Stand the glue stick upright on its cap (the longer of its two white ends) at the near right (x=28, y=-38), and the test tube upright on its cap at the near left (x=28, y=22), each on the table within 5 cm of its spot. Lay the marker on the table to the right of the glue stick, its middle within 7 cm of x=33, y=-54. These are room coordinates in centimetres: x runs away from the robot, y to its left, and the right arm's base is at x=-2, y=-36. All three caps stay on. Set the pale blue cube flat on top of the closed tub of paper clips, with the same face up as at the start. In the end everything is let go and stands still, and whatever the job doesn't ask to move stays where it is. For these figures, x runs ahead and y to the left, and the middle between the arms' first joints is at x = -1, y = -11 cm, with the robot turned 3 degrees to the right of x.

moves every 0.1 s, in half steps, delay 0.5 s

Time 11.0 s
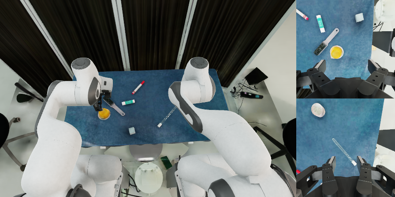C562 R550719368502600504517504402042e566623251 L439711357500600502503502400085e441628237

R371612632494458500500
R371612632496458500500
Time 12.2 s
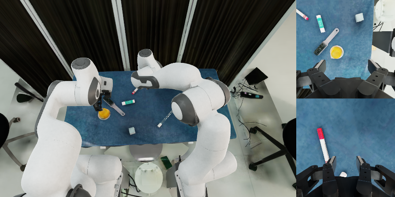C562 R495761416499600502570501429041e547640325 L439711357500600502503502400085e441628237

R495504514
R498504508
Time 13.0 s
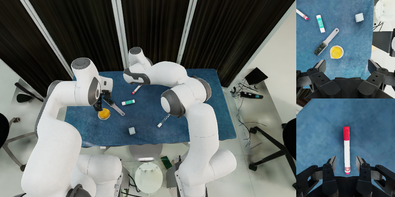C562 R483772429499600500579501438041e540657338 L439711357500600502503502400085e441628237

hold
hold
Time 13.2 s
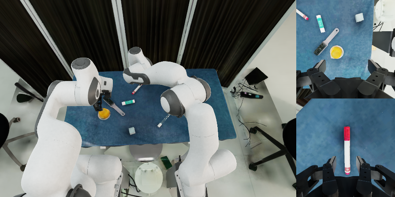C562 R482772429500600500579500439041e540658338 L439711357500600502503502400085e441628237

hold
hold
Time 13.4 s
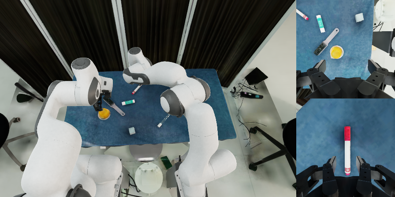C562 R482773429500600500579500439041e540658339 L439711357500600502503502400085e441628237

hold
hold
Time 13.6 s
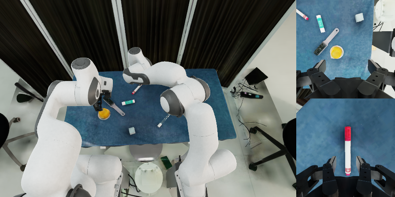C562 R482773429500600500579500439041e540658339 L439711357500600502503502400085e441628237

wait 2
R504518494
R504538492
R505562490
R504578492
R502576498
R502566502
R502546506
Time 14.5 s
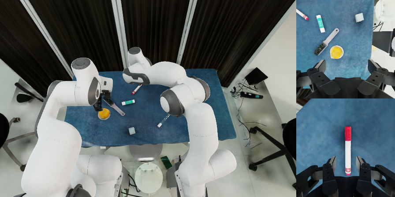C562 R482773429500600500579500439041e540659339 L439711357500600502503502400085e441628237

R501528510
R501514512506502500500
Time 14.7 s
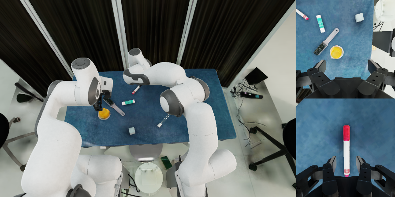C562 R483777428501600498580498440041e540660340 L439711357500600502503502400085e441628237

R499506512506502500500
R499506512506502500460
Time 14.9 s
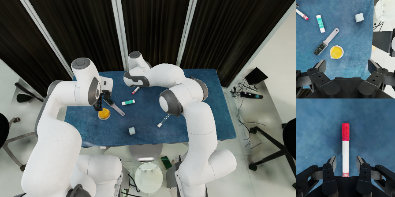C562 R483782427501600498580498440041e539662341 L439711357500600502503502400085e441628237

R499506512506502500460
R499506512506502500462
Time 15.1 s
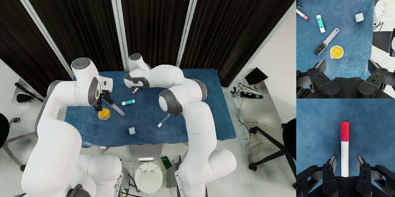C562 R483786427501600497580498440041e539664342 L439711357500600502503502400085e441628237

R499506508504502500472
R500506504502502500481
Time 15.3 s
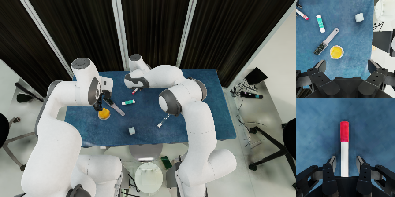C562 R483787427501600497580498440041e539664342 L439711357500600502503502400085e441628237

R500506500502502500486
R502480498500502500486
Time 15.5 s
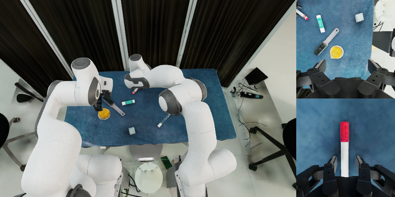C562 R483786427500600498580499440029e539665342 L439711357500600502503502400085e441628237

R506452494500502500486
R546430473500506500490
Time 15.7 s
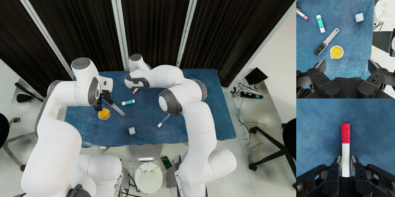C562 R483786428500600499580499440017e539665342 L439711357500600502503502400085e441628237

R583412451500508500490
R629422420498510500490
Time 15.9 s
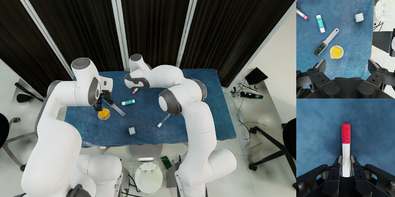C562 R483786428500600500580500440014e539665342 L439711357500600502503502400085e441628237

R663440396496512502490
R680460379496512502490
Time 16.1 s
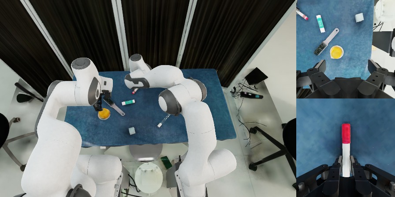C562 R483786428500600500580500440014e539664342 L439711357500600502503502400085e441628237

R685474369496510504490
R681478365496508504490 L522514503498494502460
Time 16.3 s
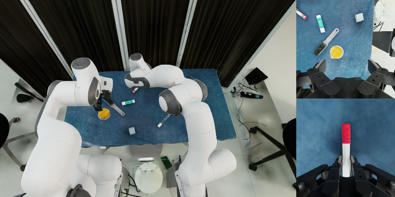C562 R484784429500600501580500439014e540662341 L439711357500600502503502400085e441628237

R675478365496508504490 L544528507496490504460
R671474368498508504490 L585554513489480509461
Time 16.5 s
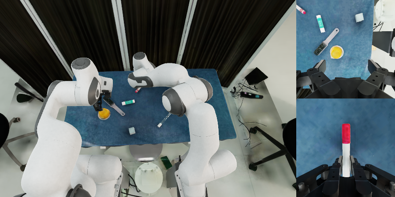C562 R492779426501600502578500437014e543655338 L439711357500600502503502400085e441628237

R668474370498508504490 L619576520487474511471
R668474374498506504490 L645596523483468513480
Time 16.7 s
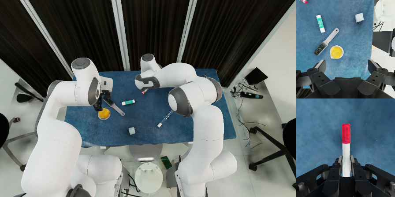C562 R505778421501600502575500434014e549648334 L439711357500600502503502400085e441628237

R668476376500506502490 L657604526483464515489
R666478378500508502490 L658606530481462515500
